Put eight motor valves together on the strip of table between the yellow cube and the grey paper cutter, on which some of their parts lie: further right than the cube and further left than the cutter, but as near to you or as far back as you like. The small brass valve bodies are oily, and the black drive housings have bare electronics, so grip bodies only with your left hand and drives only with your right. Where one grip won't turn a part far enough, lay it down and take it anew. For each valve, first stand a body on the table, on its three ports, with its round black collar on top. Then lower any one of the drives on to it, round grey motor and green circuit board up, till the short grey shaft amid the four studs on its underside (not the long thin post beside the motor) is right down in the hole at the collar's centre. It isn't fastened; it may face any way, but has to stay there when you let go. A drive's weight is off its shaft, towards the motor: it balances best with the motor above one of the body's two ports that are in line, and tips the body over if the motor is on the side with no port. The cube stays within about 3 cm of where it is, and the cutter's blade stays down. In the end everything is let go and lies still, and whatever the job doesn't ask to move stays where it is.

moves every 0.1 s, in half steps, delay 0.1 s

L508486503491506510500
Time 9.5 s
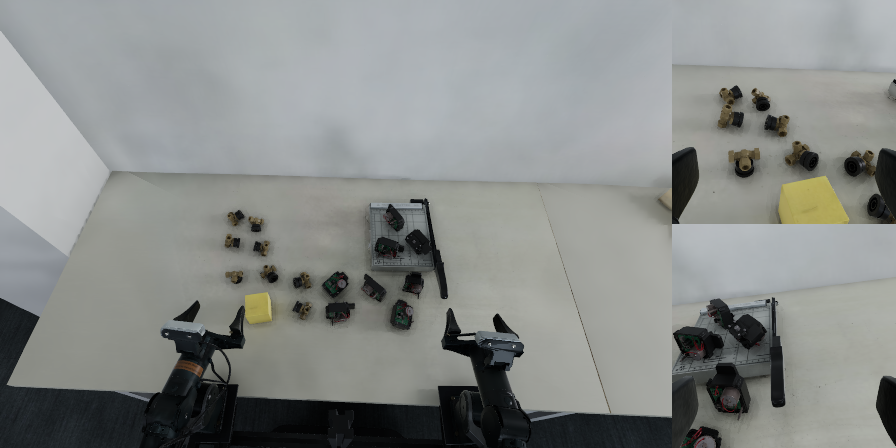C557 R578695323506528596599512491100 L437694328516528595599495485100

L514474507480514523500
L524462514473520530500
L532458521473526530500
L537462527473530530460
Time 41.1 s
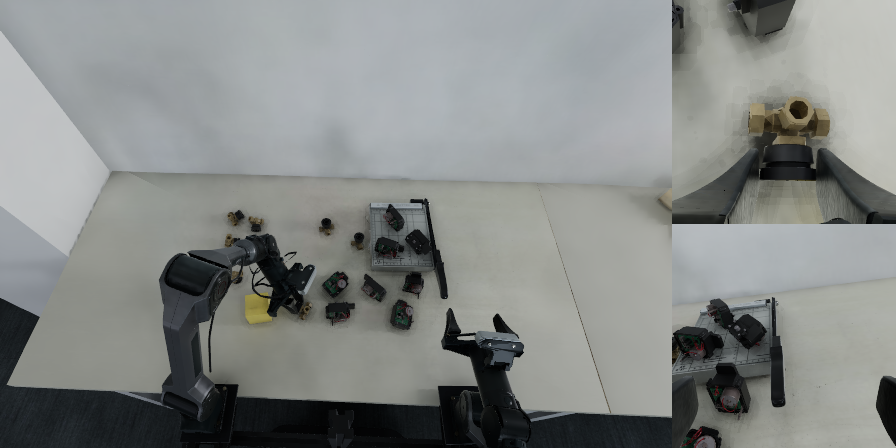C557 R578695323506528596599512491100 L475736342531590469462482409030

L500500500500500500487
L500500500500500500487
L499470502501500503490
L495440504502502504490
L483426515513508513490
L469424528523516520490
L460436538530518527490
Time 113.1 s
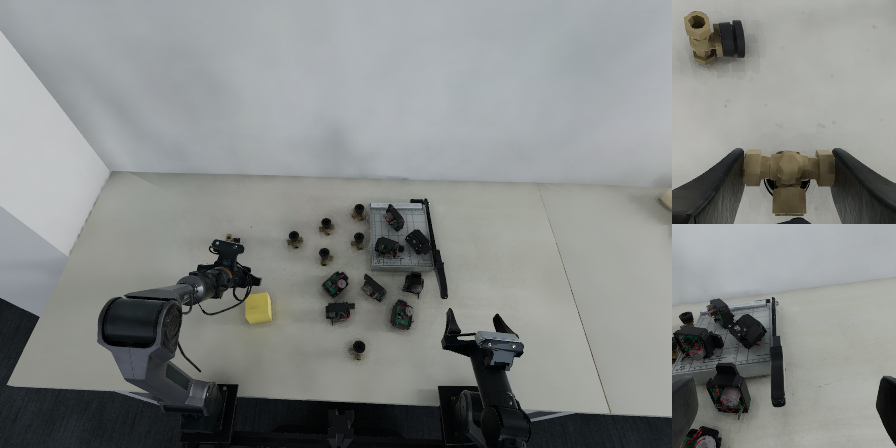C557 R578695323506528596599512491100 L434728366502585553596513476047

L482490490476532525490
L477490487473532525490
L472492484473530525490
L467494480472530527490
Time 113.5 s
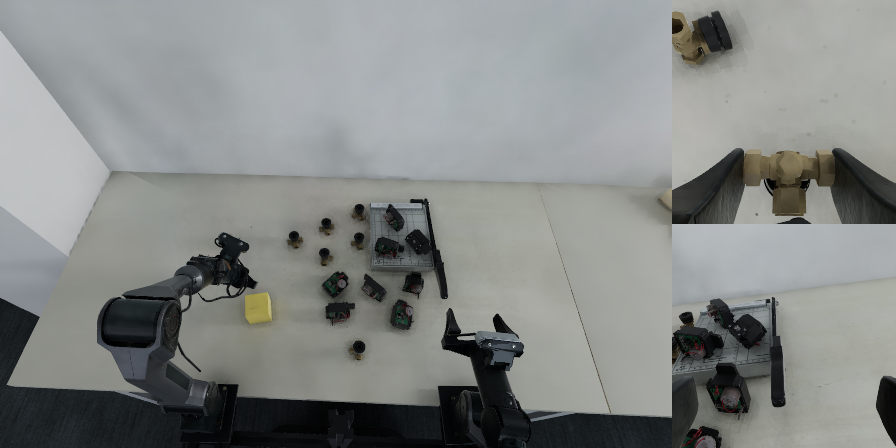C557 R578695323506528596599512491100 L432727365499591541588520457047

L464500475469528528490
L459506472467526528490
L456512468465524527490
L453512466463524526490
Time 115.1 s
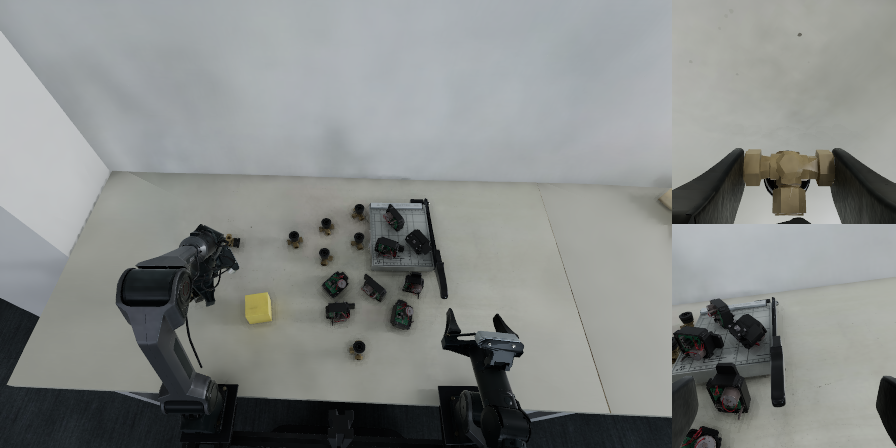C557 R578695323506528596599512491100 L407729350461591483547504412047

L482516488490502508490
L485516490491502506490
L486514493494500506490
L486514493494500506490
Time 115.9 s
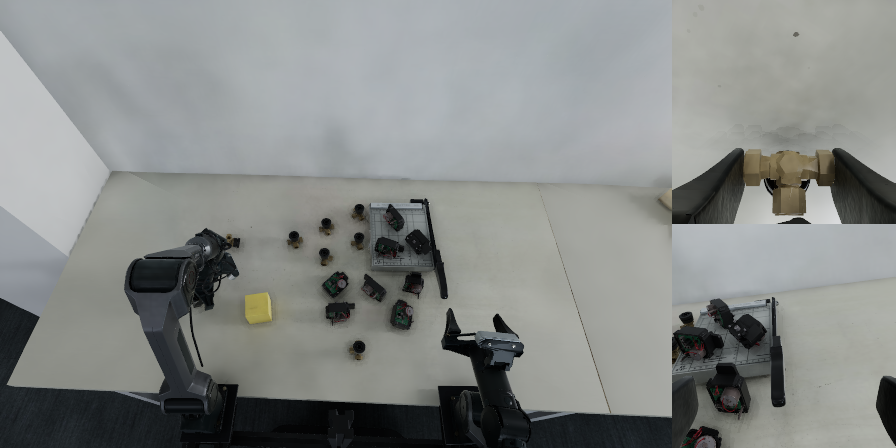C557 R578695323506528596599512491100 L405735349458588479545500411047

L492500490
L491500489495500504490
L491500489495500504490
L492498490
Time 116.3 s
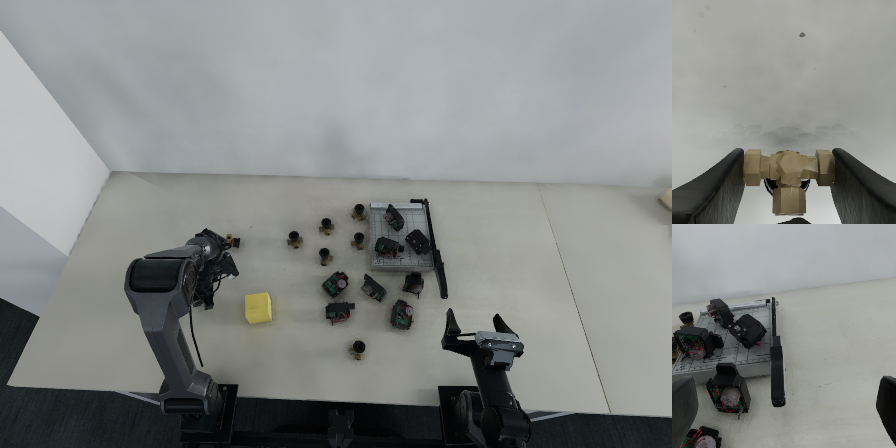C557 R578695323506528596599512491100 L405735350458588480545501411047

L495498489
L497498493
L497498493
L498498496
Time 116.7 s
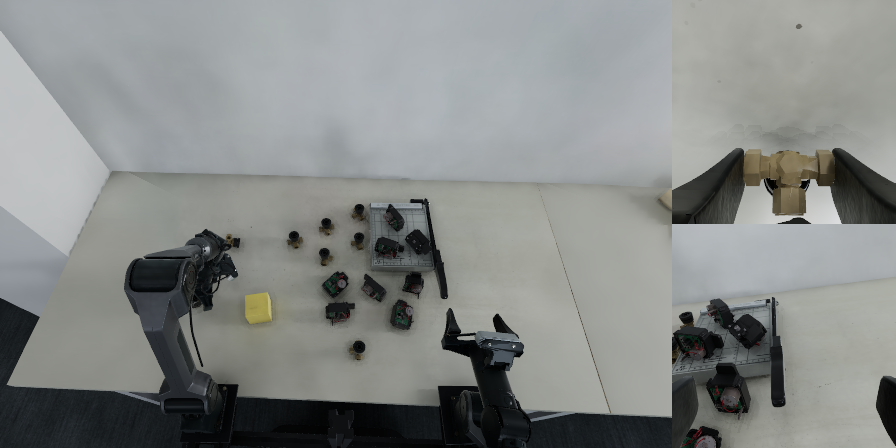C557 R578695323506528596599512491100 L404735349457588479545500410047

hold
hold
hold
hold
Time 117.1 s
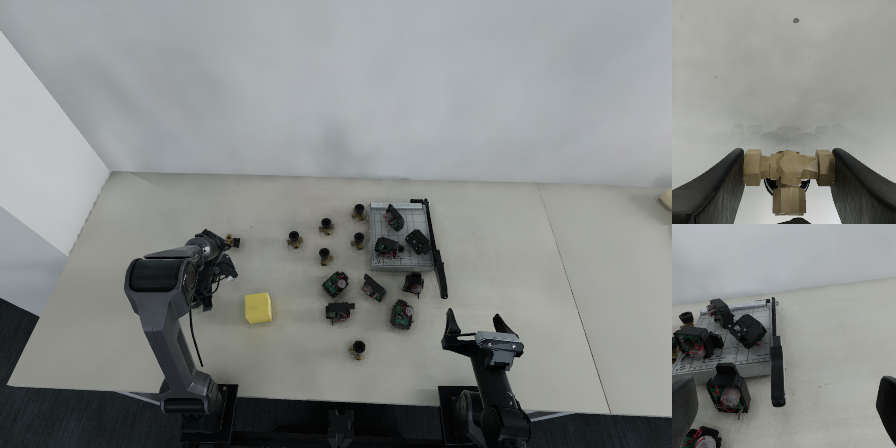C557 R578695323506528596599512491100 L404735348456587478545500411047

L502506501
L502512501
L501510503
L501506503
L502504504504502498515
L502502504504502498515
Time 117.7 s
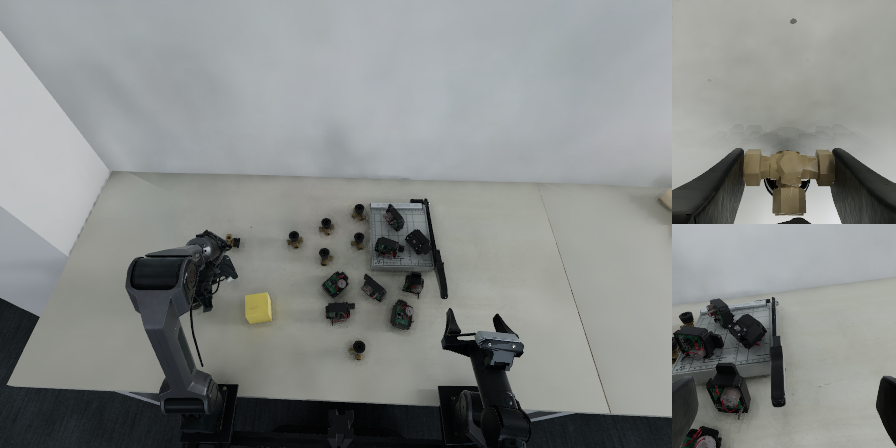C557 R578695323506528596599512491100 L403736348456587477545499411048

L503502507504500498510
L503502509
L503502509
L503502507
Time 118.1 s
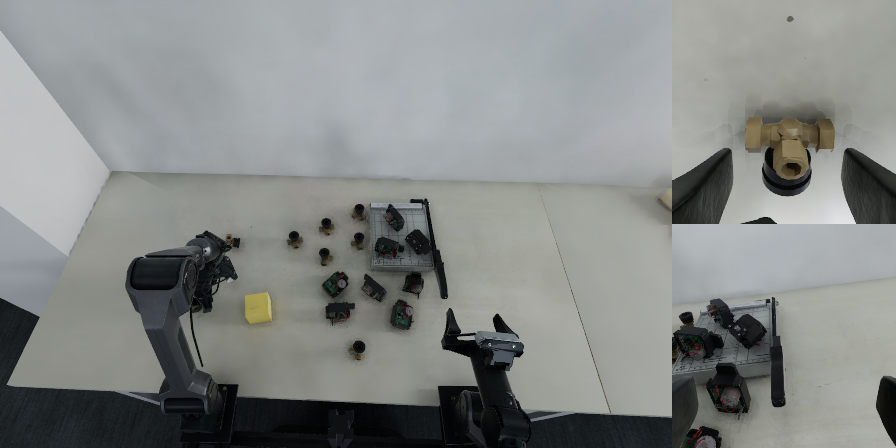C557 R578695323506528596599512491100 L403736348456587477545499411060

L502500504
hold
hold
hold
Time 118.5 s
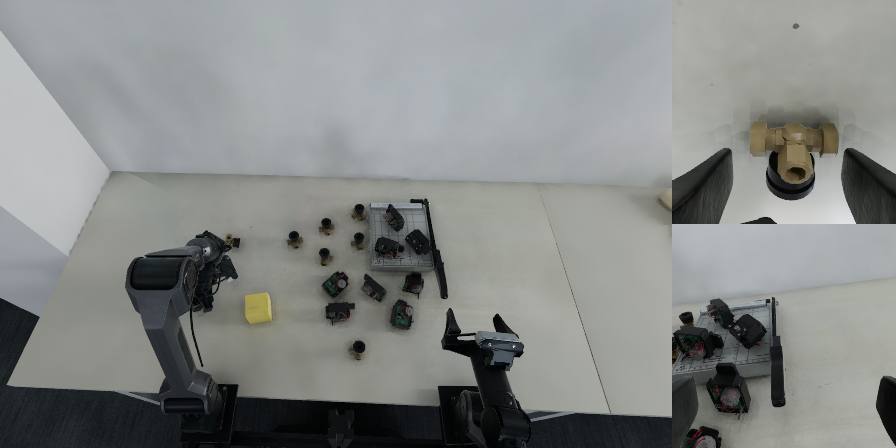C557 R578695323506528596599512491100 L404736348457587478545500411060

L508468506
L518438510
L518430502503486499500
L517436490502472497500
L509464480503462495500
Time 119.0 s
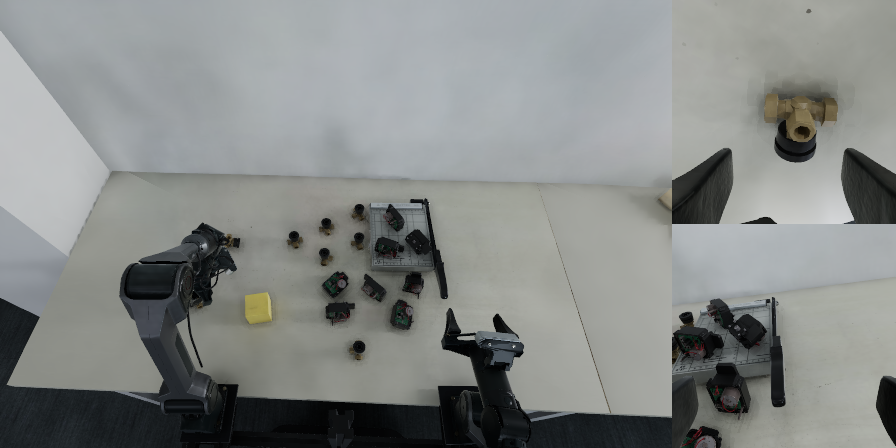C557 R578695323506528596599512491100 L405728350458588479549502413060

L501484477506456494500
L497496476506452494500
L496498478508450496500
L496498478508450496500
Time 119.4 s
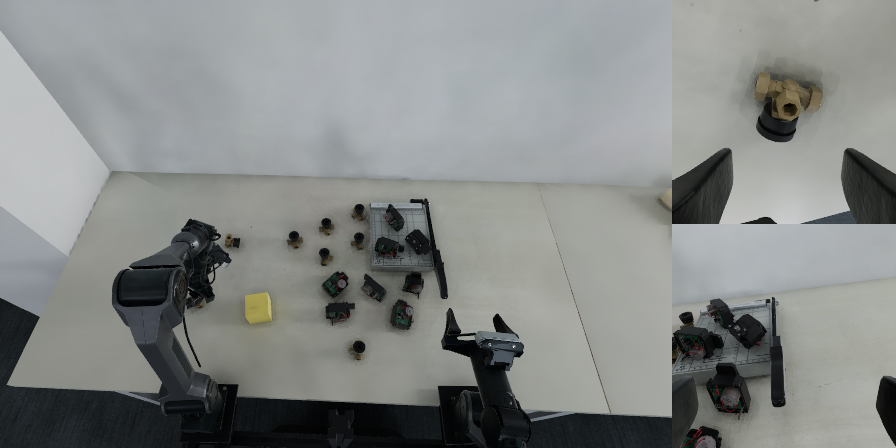C557 R578695323506528596599512491100 L405725347466590474568504427060

L496498481507452497500
L497500479505452496500
L499500480505452496500
L501498481503450495500
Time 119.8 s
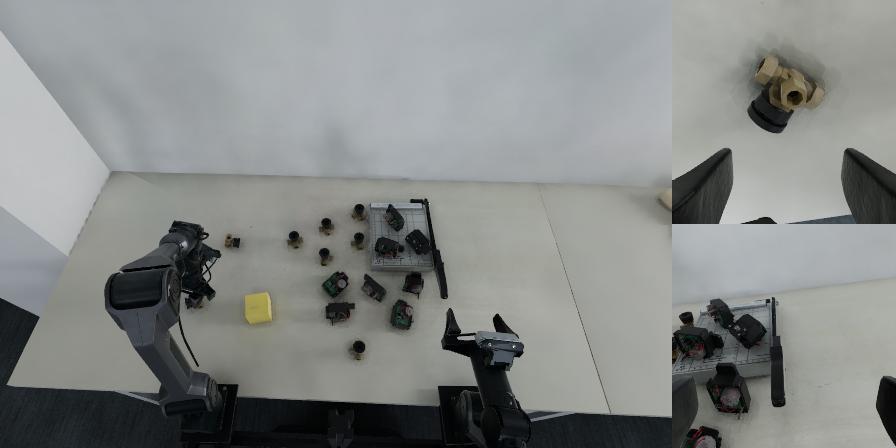C557 R578695323506528596599512491100 L404726345475592471584506446060

L501498481503450495500
L501498481503452495500
L500496486505452496500
L502496487503452495500
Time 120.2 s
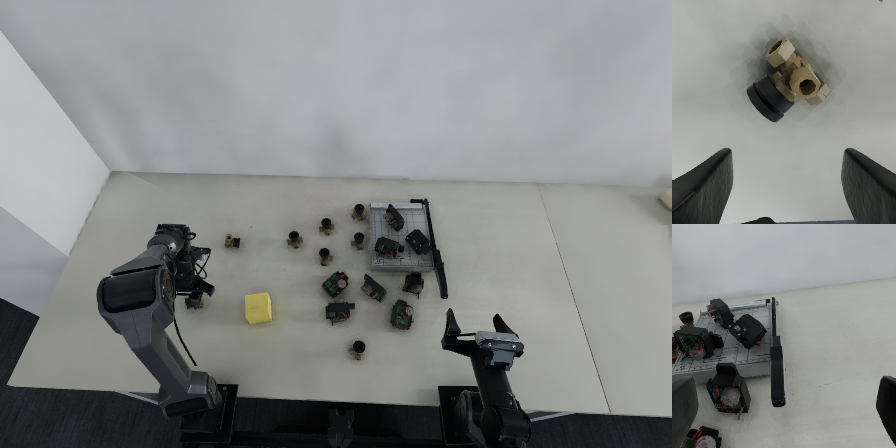C557 R578695323506528596599512491100 L403726343485594469596506471060

L503498485503450495500
L505498486503450495500
L503496488503450495500
L503496488501452496500
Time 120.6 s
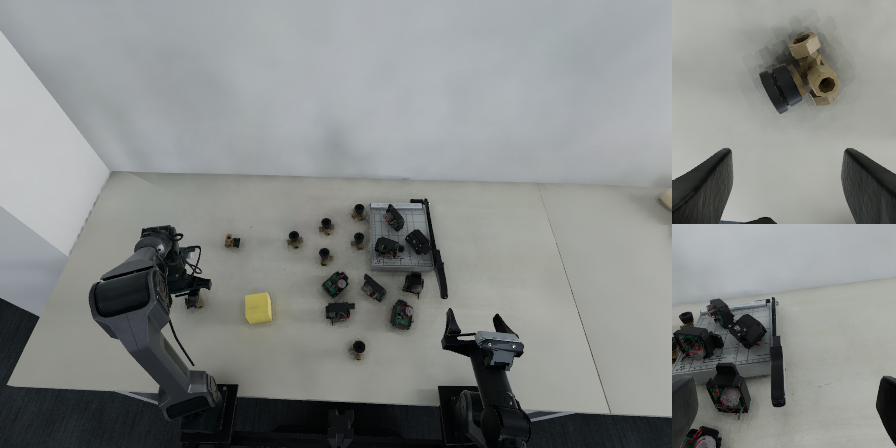C557 R578695323506528596599512491100 L402726341497595470600504503060

L505496486499452494500
L505496486499452494500
L505496489500452493500
L504496491500452493500
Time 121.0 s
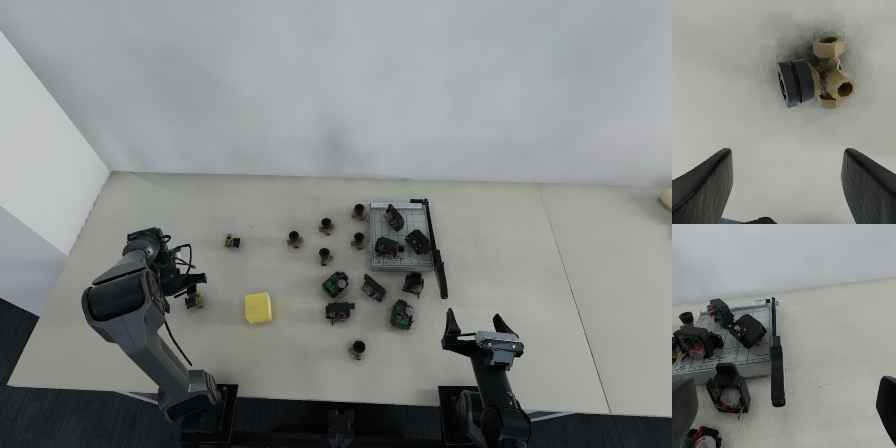C557 R578695323506528596599512491100 L402725341506596473595502530060

L506494492500452493500
L506494492498452492500
L506494492498450492500
L504494493498450492500
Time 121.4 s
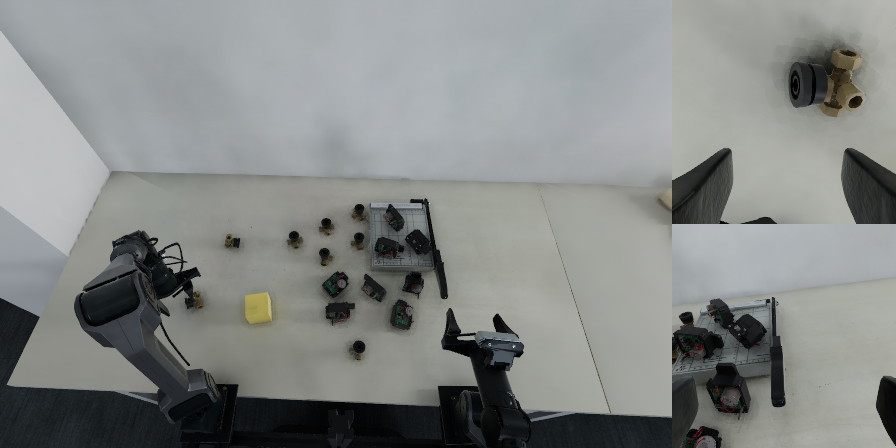C557 R578695323506528596599512491100 L401724340515596478584499555060

L504492493498452492500
L503492495498452492500
L503492495498452489500
L504492498498452489500
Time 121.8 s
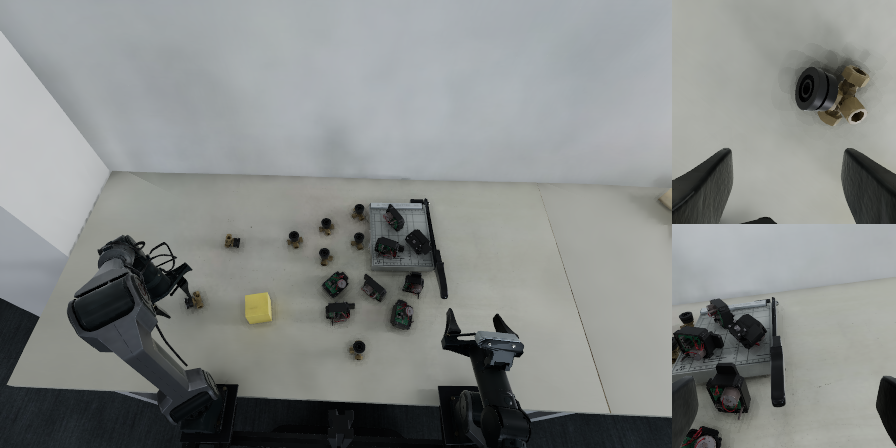C557 R578695323506528596599512491100 L400724341523596484565497576060

L504490498498452489500
L503490499498452489500
L501488498498452489500
L500488500496454488500
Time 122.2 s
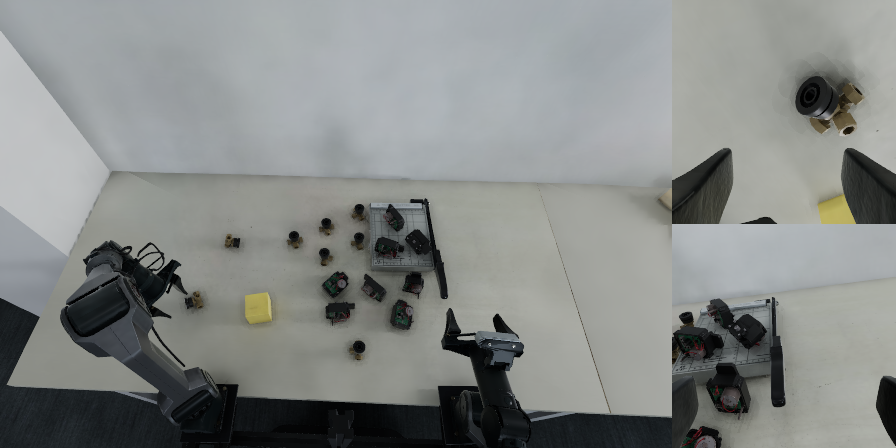C557 R578695323506528596599512491100 L398722341530595492541494591060

L500488500497454486500
L499488502497454486500
L498486503499452487500
L497486505499452487500
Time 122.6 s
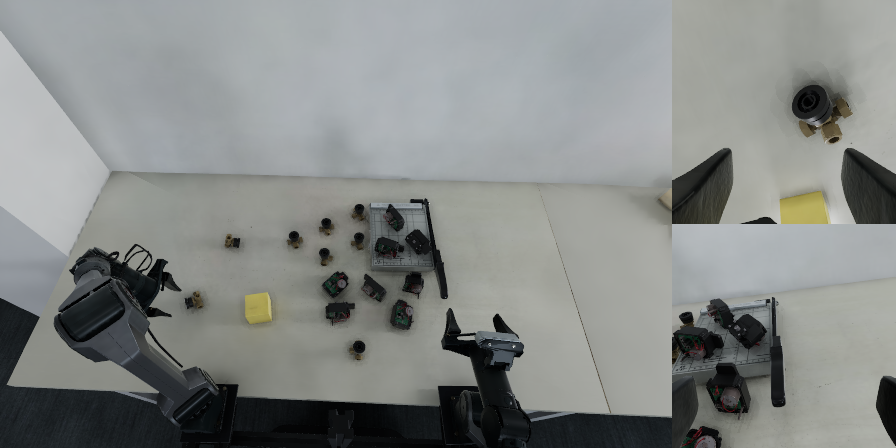C557 R578695323506528596599512491100 L396721341536593501515493599060

L495486504500454486500
L494486506498454484500
L494486506498454484500
L492484504498454484500
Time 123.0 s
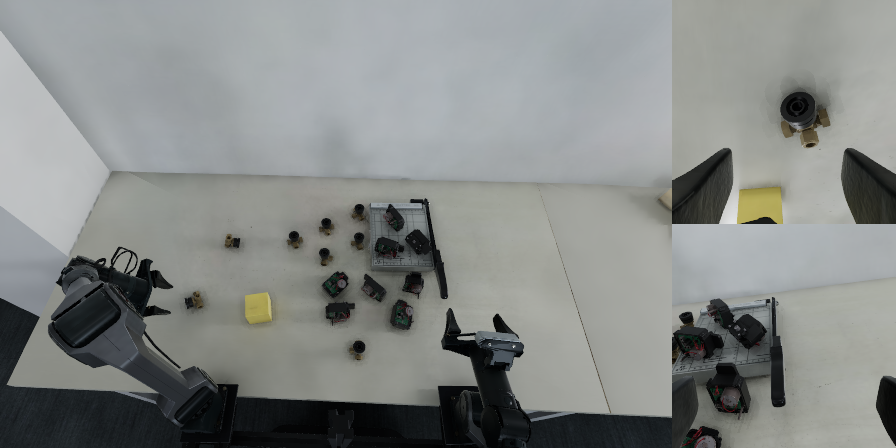C557 R578695323506528596599512491100 L393719342539591512487493599060

L491484506500454483500
L499498504498466484500
L507508504497478486500
L512516503498488489500
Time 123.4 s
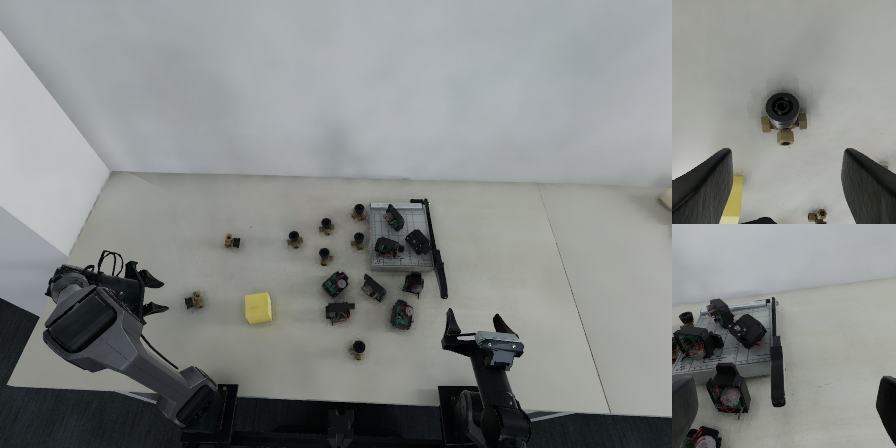C557 R578695323506528596599512491100 L391717343541589521464494593060

L509520504498490489500
L507524504498490489500
L505524503498490492500
L505522503498492492500
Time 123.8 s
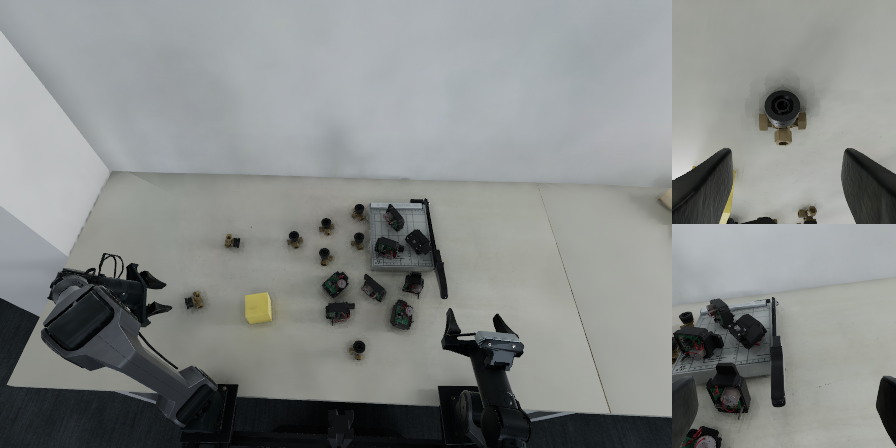C557 R578695323506528596599512491100 L392719344544587523459497591060

L505516503499496494500
L504512501
L504508501
L506508499
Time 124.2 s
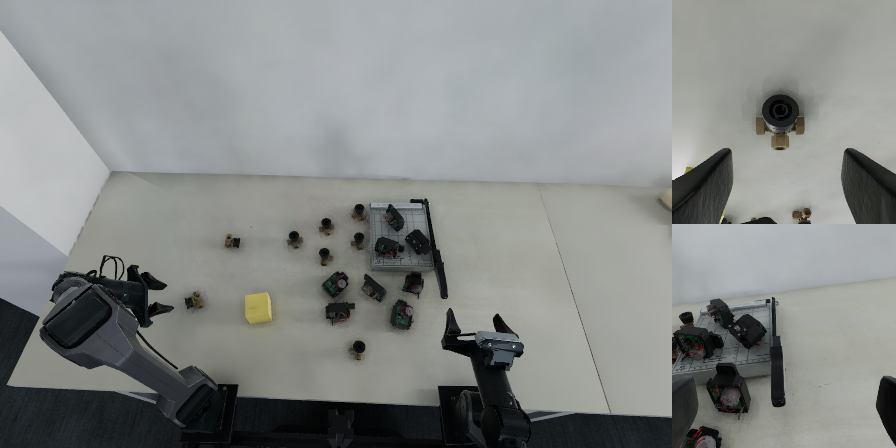C557 R578695323506528596599512491100 L392721344544587524457497590060

L506508499
L504508501
L504506501
hold
hold
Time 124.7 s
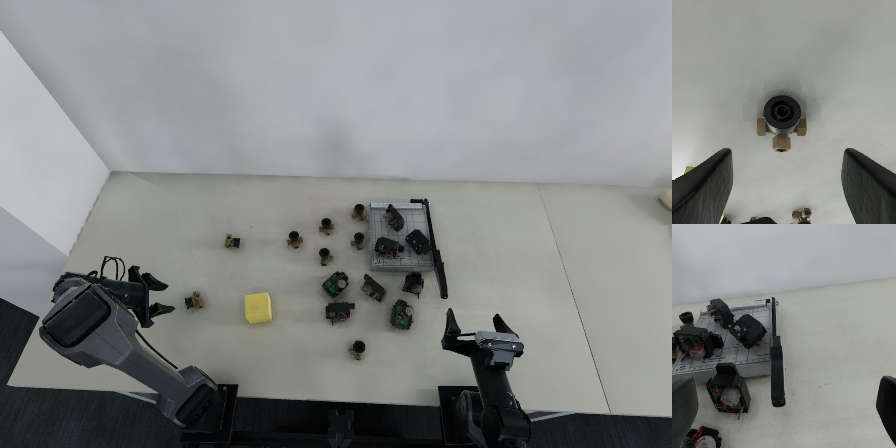C557 R578695323506528596599512491100 L392722344545586523456498590060

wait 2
L514520505
L527542511498502499500
L532560514
L532568517500504500500
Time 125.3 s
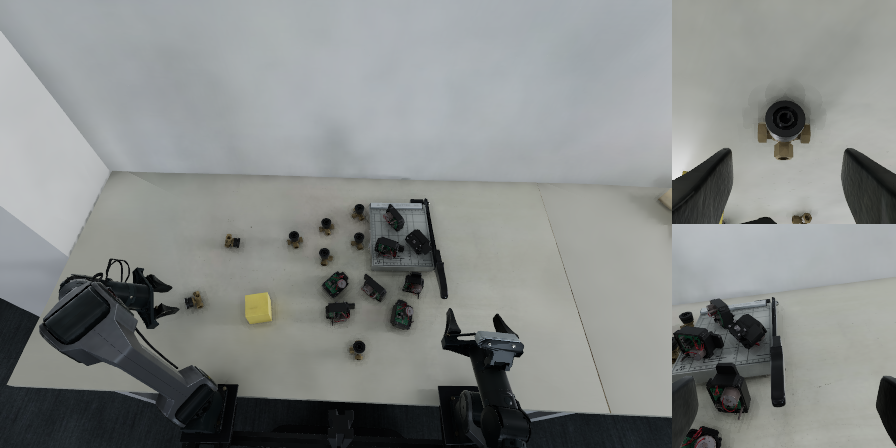C557 R578695323506528596599512491100 L394726345546586523456500590060

L524558514
L517546511
L510530507
L507522504
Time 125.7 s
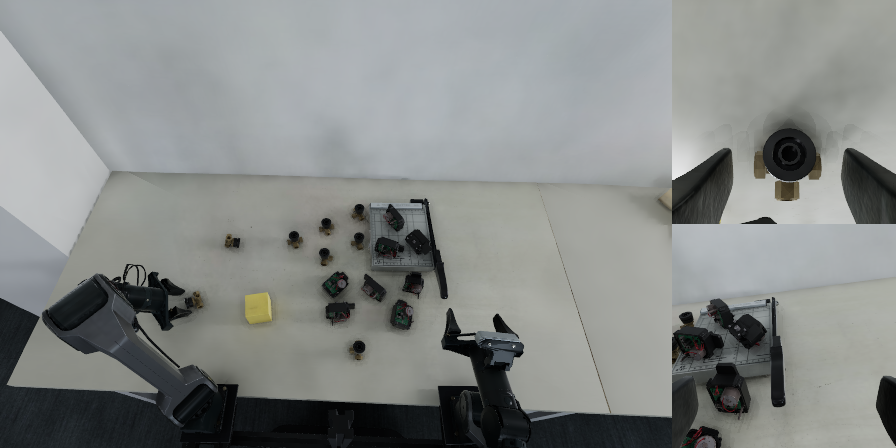C557 R578695323506528596599512491100 L398735346546586523456500590060

L505512503502504501482
L503506502502504501482
L504502501502502501492
L504500501
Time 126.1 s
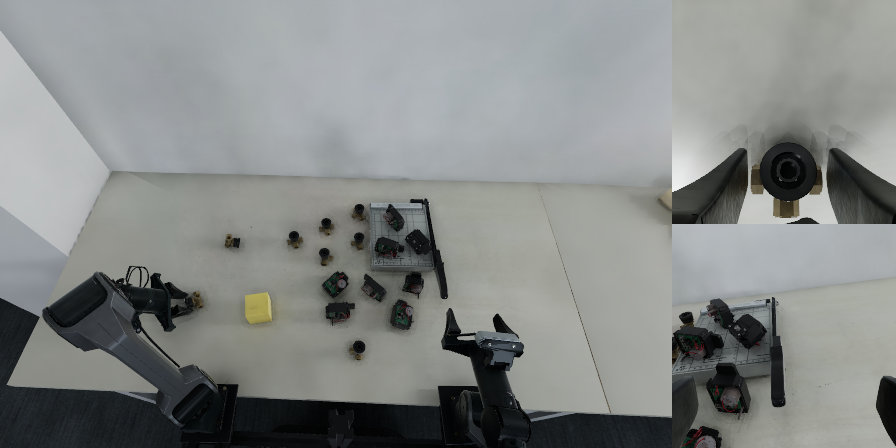C557 R578695323506528596599512491100 L398738346546586523456499590043

L504500501
L503498502
hold
hold
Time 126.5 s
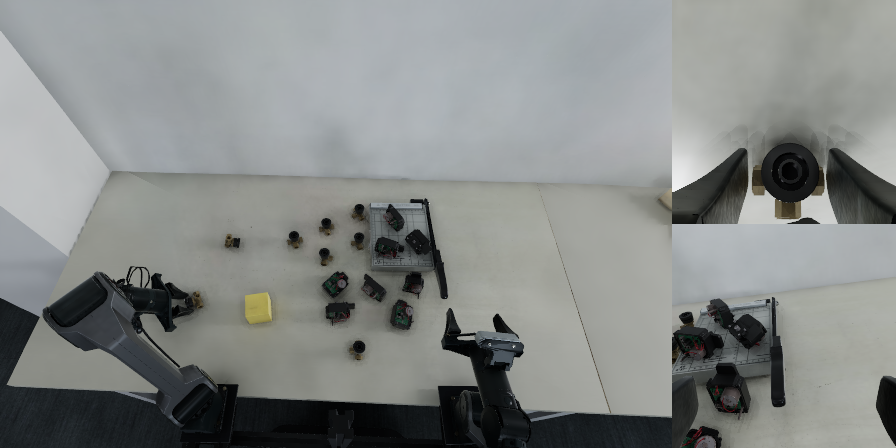C557 R578695323506528596599512491100 L399738346546586523457499590043

L500498500500502500474
L500498500500500500474
L499498502500500500487
L500498500500500500488
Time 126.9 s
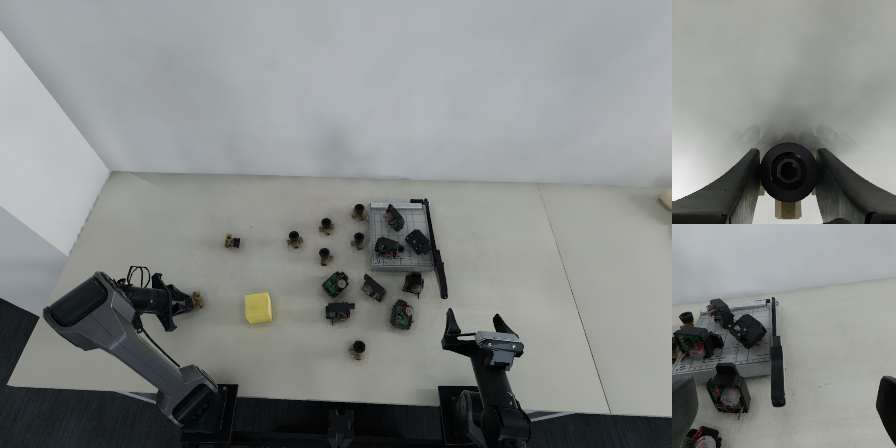C557 R578695323506528596599512491100 L399738347546586523457499590030

L500498500500500500488
hold
L503468507503504502490
L507440514505506503490
L516440537514516512490
L521452558522522517490
L527472571528528523490
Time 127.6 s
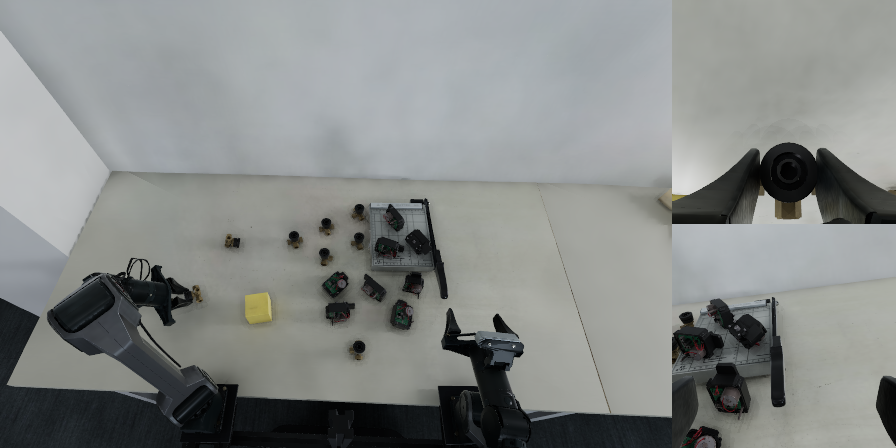C557 R578695323506528596599512491100 L401731350543587524462493592030

L524480579531528526490
L525482582534526528490
L525480582534526528490
L529476582535526531490
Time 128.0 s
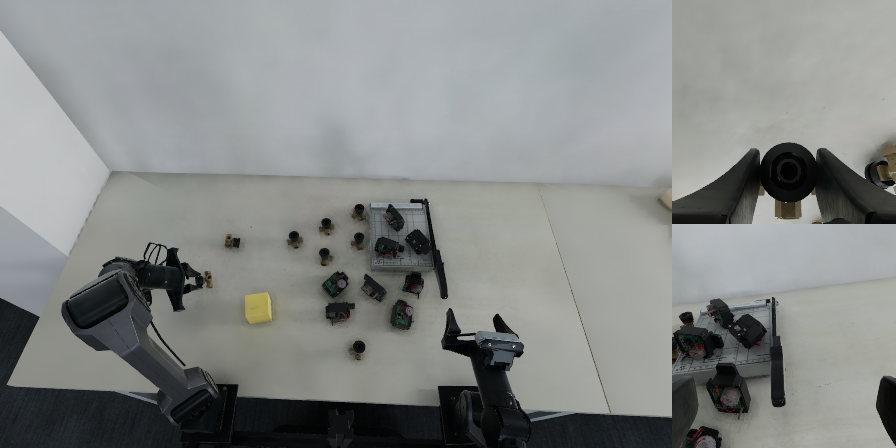C557 R578695323506528596599512491100 L406729359538588529478478595030

L534474578533526530490
L537470578535526531490
L541468576535526531490
L545466573535526531490
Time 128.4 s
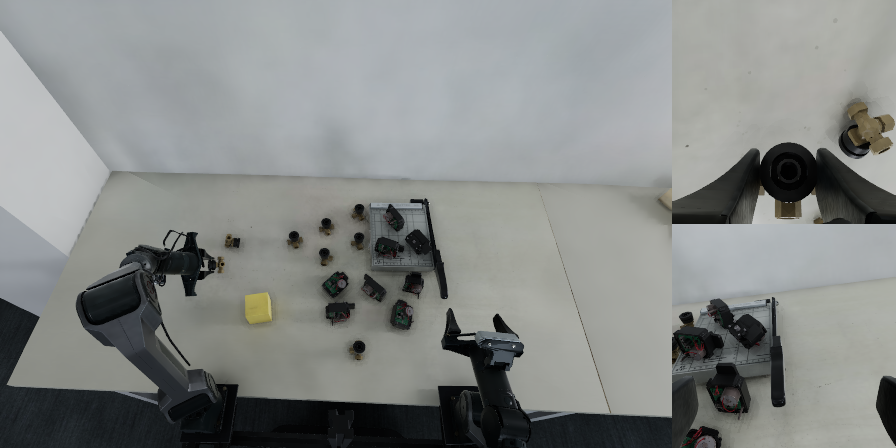C557 R578695323506528596599512491100 L415726372530587539501458591030

L548462571535526531490
L552460566535526531490
L554456563535524531490
L534464547526516522490
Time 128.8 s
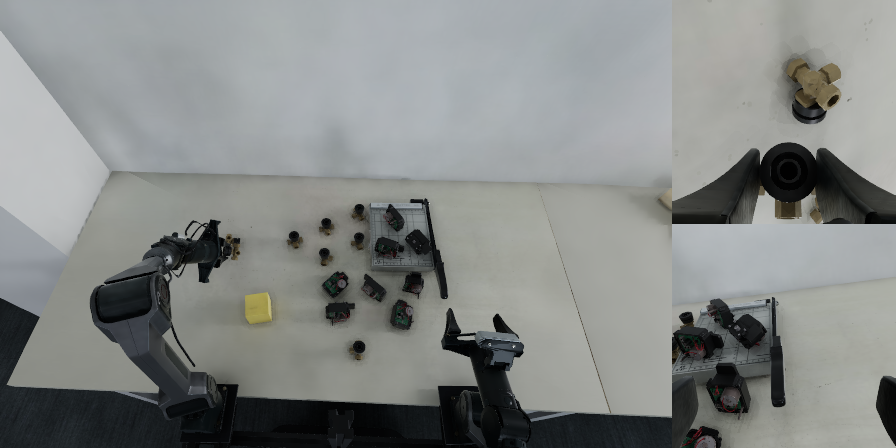C557 R578695323506528596599512491100 L425722381524584549524446581030

L537464542524516521490
L546460543528518523490
L535462538524514521490
L544466535525516524490
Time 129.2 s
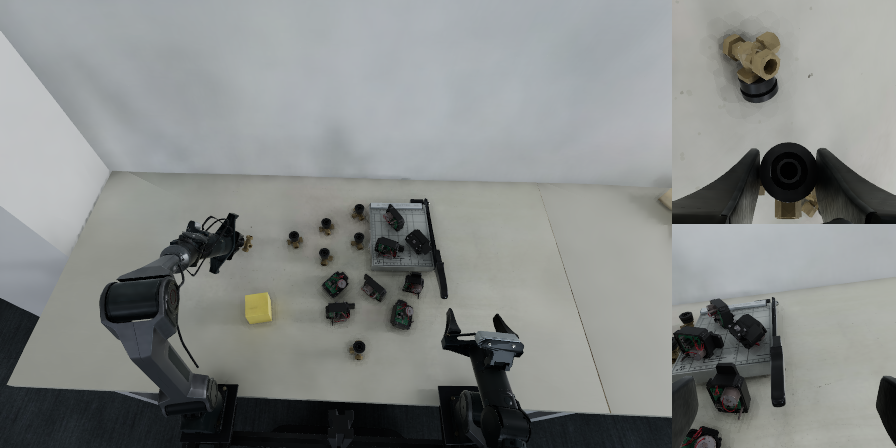C557 R578695323506528596599512491100 L433719386521580556540441570030

L555472530524518528490
L566480523524522536490
L569488513522522539490
L563496499520522542490
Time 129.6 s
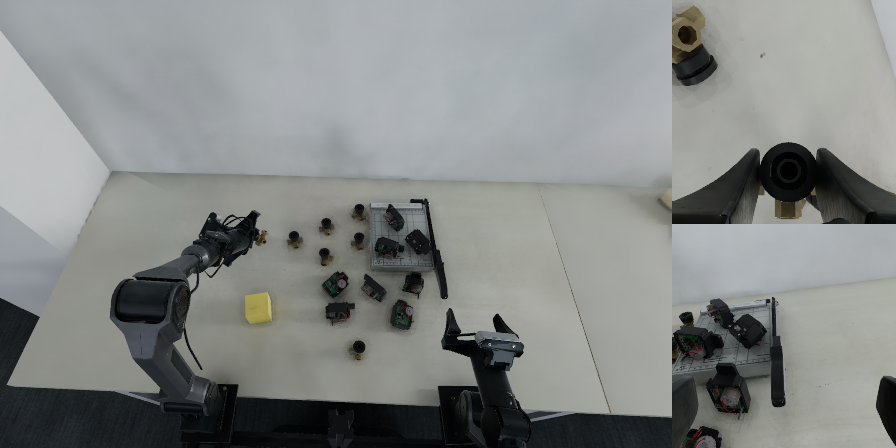C557 R578695323506528596599512491100 L445717390516577562557441557030

L558502493516520544490
L552506484513520545490
L548510479510520546490
L539512471508518546490
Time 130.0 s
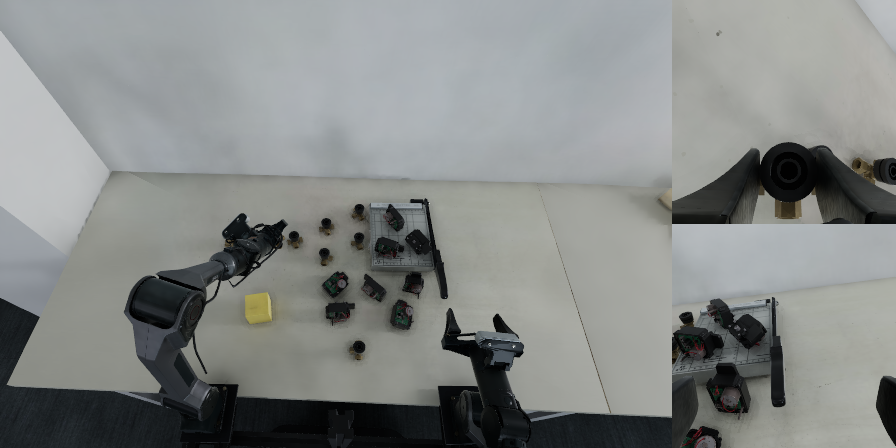C557 R578695323506528596599512491100 L457718387508574567577453543030

L535512466506518548490
L530510462506516548490
L525510459505516547490
L519510455504516548490
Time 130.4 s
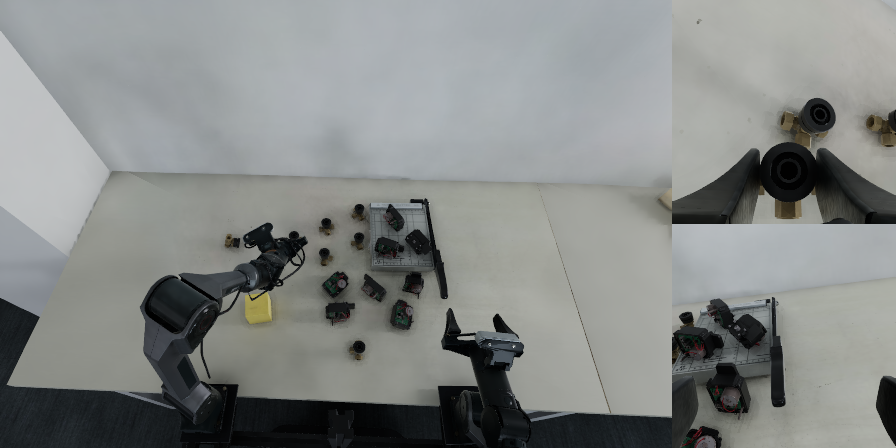C557 R578695323506528596599512491100 L465720380499573568591473531030

L514510454502516547490
L504506469503510536490
L497516483502504523490
L493522493503500514490
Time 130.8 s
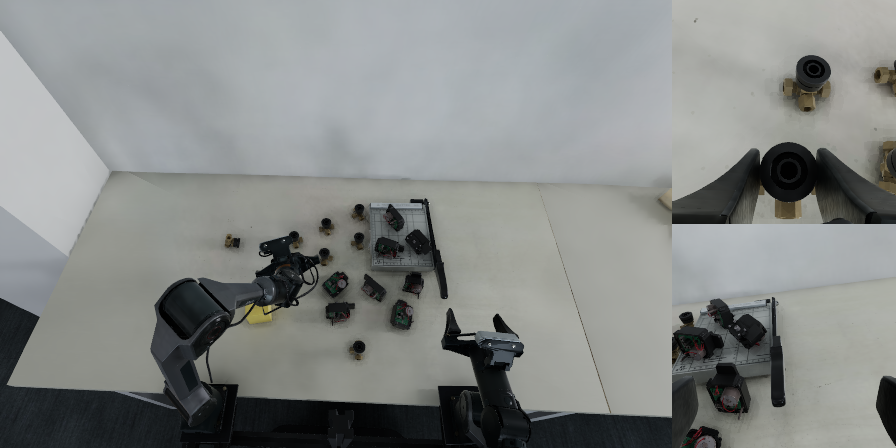C557 R578695323506528596599512491100 L469722373490572569597493521030

L493526496502498511490
L495522497503498509490
L496516499504498508490
L496512502506500506490
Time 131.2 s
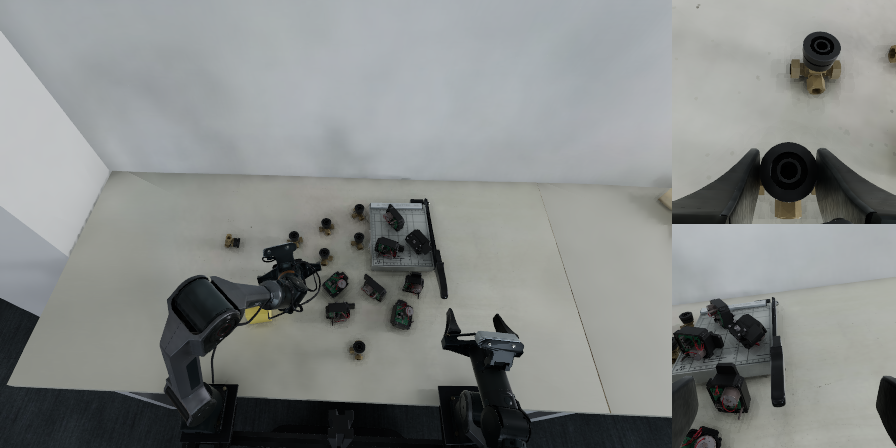C557 R578695323506528596599512491100 L469727371487572568598498521030

L496512502506500506490
L496512502504500508490
L496510502503500507490
L495504504504498505490
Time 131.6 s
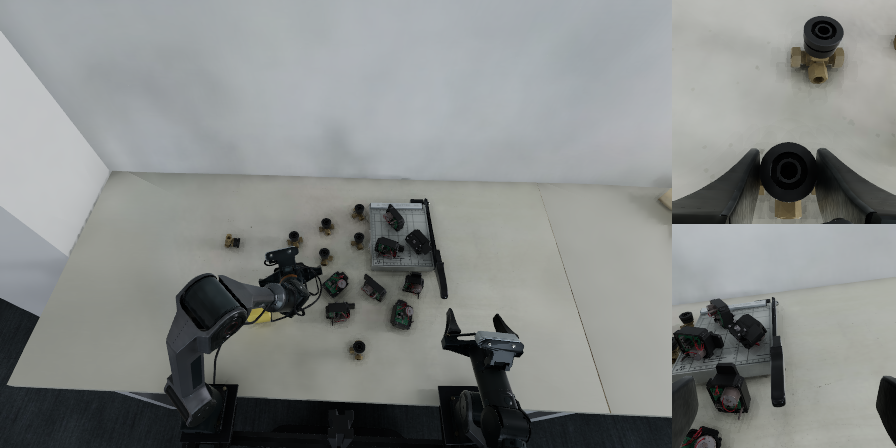C557 R578695323506528596599512491100 L470730370486572568598499521030

L494498506505498503490
L496496507505498503490
L494496508505498503490
L494496508505500503490
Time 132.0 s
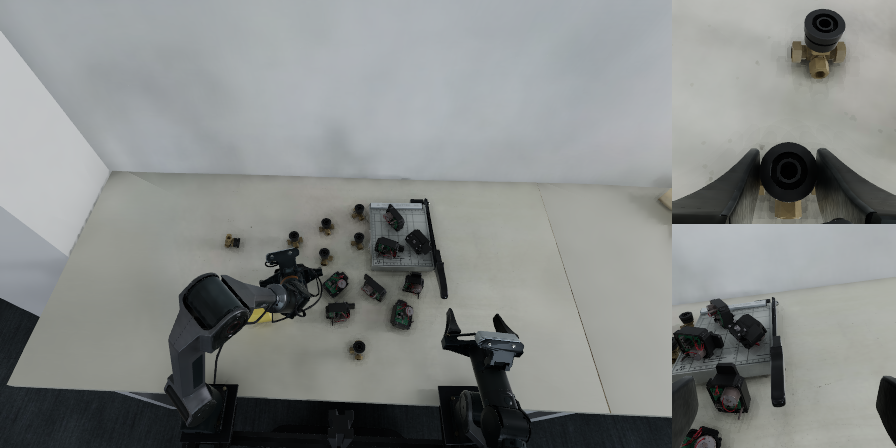C557 R578695323506528596599512491100 L470731369485572568598500521030

L494494508505500503490
L496494507
L495498504
L496498502
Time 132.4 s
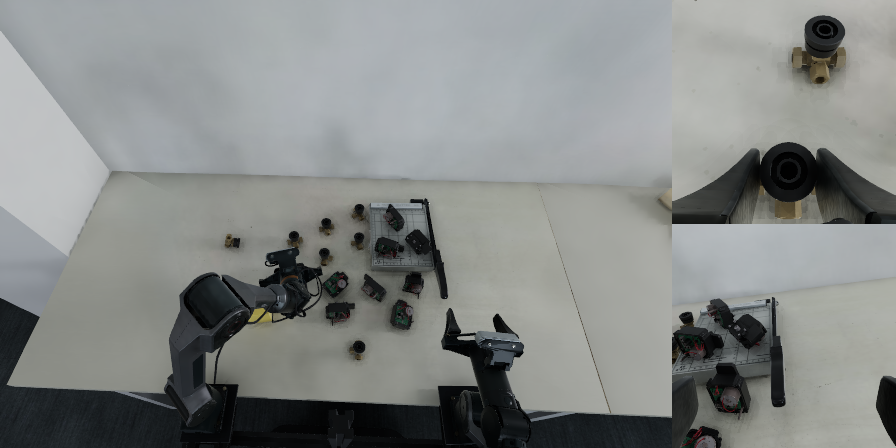C557 R578695323506528596599512491100 L469730370485571569598501521030

hold
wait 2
L498504499
L500508500
L500510500
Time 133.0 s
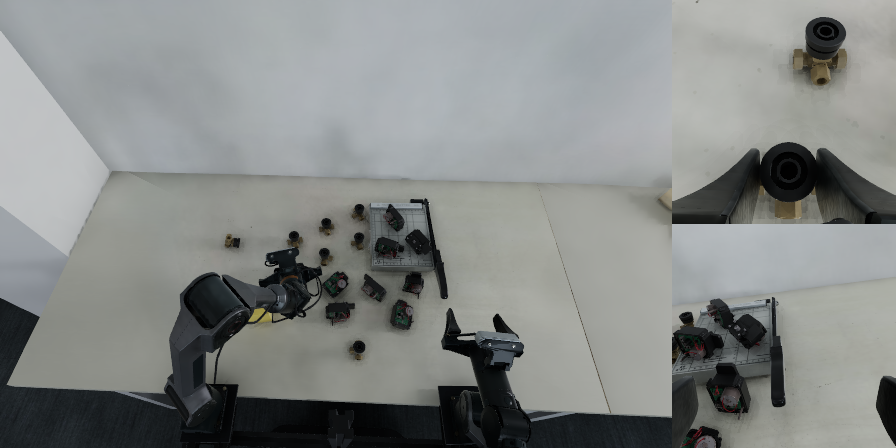C557 R578695323506528596599512491100 L469730370485570569598501521030

L500510500
L499506502
hold
L500504500500500500516
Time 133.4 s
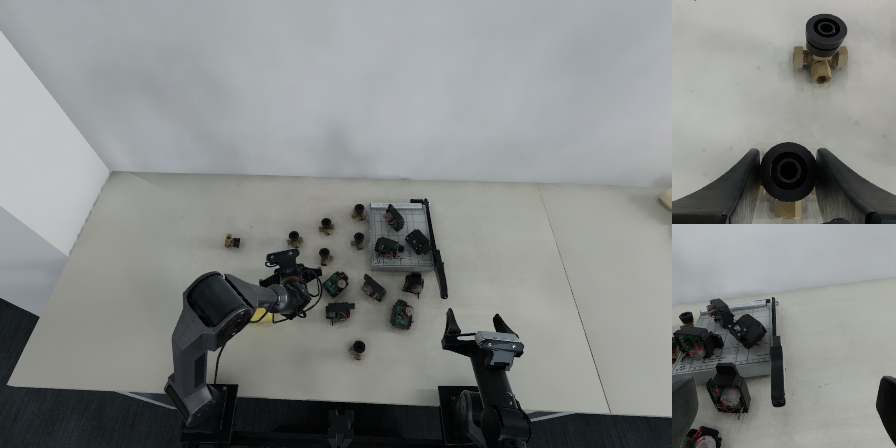C557 R578695323506528596599512491100 L469731370485570570598501521030

L501504498498500499516
L501504498498500499511
L499504497
L499504497
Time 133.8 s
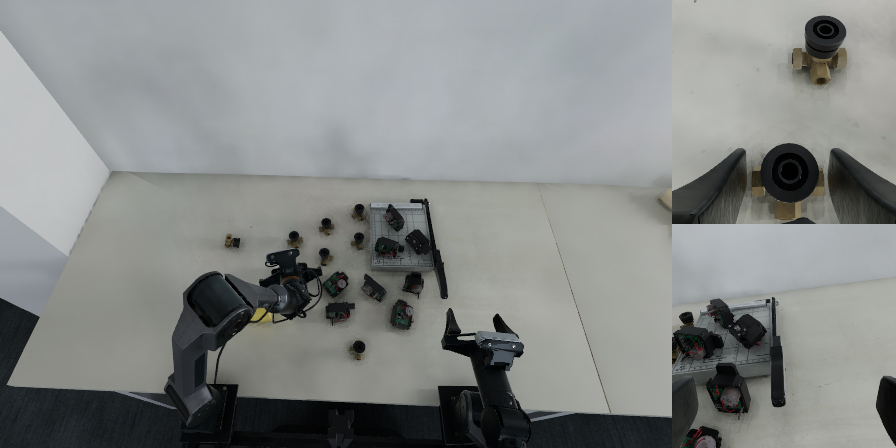C557 R578695323506528596599512491100 L469731370485570570598501521045

L501504498
L506474484501504503500
L510446471501510506500
L536426479505524503500
L561422493506534499500
